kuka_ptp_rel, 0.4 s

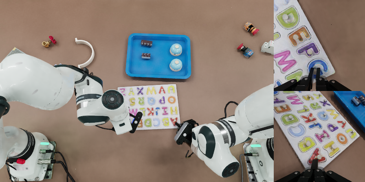R joints 74 14 12 -156 -113 139 133, 107 -140 22, 59 35 -73, 77 -53 37, 0. L joints -70 14 -3 -152 10 166 33, 118 124 23, 0 0 -100, -91 43 0, 9. Camera -110 23 1043, 35 3 -93, 1 -100 -3

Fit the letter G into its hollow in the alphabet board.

R: GRIP(0.1)
L: PTP_REL {A1 0.23, A2 -0.20, A3 -0.09, A4 -0.19, A5 0.18, A6 -0.08, A7 0.44}
L: GRIP(0.0)
